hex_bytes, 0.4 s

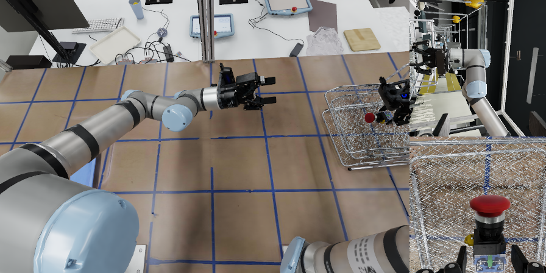R 626 635 348, 16 99 1, -5 0 100, 53. L 184 464 348, 95 -29 -10, -29 -96 4, 87. Camera 811, -5 91 41, 100 5 0

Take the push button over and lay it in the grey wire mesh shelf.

7F980542F80780E80040A800800800800800800001
